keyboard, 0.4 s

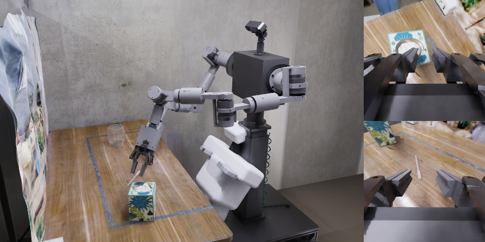R -225 825 1740, -38 61 -70, -88 0 48, 49. L -196 728 1340, -31 85 -43, -94 -20 28, 28. Camera 921, 0 34 94, 100 0 0

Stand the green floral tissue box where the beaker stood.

R> f18 s31 z3 L> z2
